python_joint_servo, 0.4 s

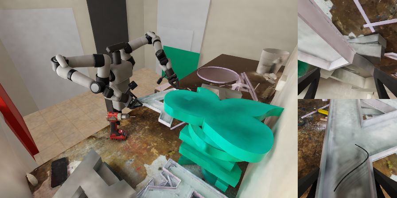R joints -83 109 -80 -131 64 6 -46, 334 -193 289, 41 74 -54, 88 -47 2, 68. L joints -111 54 -89 -115 -13 4 -56, 452 89 304, 56 2 -83, -46 83 -30, 77. Camera 793 -752 804, -47 68 -56, 83 56 0
right.servo_j([-1.440, 1.895, -1.401, -2.290, 1.112, 0.104, -0.801])
right.gripper.move(0.068)
left.servo_j([-1.938, 0.934, -1.560, -1.999, -0.218, 0.072, -0.982])
left.gripper.move(0.077)

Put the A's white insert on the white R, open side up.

right.servo_j([-1.446, 2.046, -1.458, -2.234, 1.089, 0.003, -0.908])
right.gripper.move(0.027)
left.servo_j([-1.848, 1.000, -1.549, -1.856, -0.451, -0.204, -0.835])
left.gripper.move(0.078)
